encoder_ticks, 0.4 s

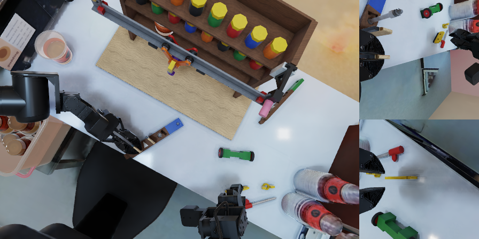R joints -20 -85 71 -147 73 40 84, 271 -362 92, 32 -39 -86, 79 61 1, 23. L joints -31 59 -69 -118 26 7 -40, 245 2 79, -17 -85 -50, -98 19 0, 6. Camera 303 -47 840, 12 -4 -99, 47 -88 9
1816,1083,2856,373,2883,2507,3005,23,1697,2722,1264,708,2341,2122,1589,6

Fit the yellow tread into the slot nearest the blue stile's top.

1818,1088,2857,399,2863,2495,2984,23,1698,2722,1264,707,2340,2123,1588,0
